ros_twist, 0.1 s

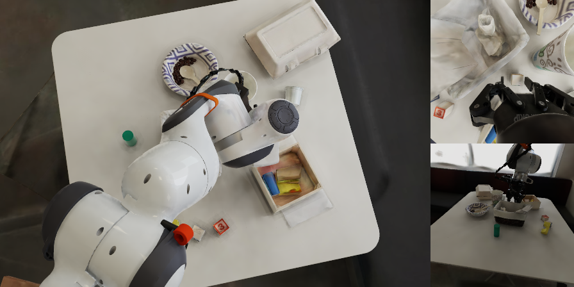R 588 -187 38, 7 24 -97, 94 -35 -2, 61. Camera 249 -211 1311, 23 6 -97, 25 -97 0

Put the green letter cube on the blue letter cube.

twist: {linear: {x: -0.005, y: 0.002, z: -0.024}, angular: {x: 0.05, y: 0.02, z: 0.02}}
gripper: {position: 0.060}
